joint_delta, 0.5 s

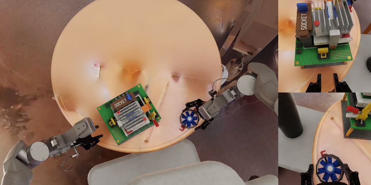R joints 21 41 -65 -47 0 -43 48, 250 -208 35, -15 70 -70, 96 27 7, 69. L joints -14 46 62 -77 -13 -4 -34, 298 123 77, 11 -70 -71, -99 -15 0, 26. Camera 113 32 1304, 22 -7 -97, -30 -95 0

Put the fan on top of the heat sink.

R509482500531496487500501 L500500500500500500500499
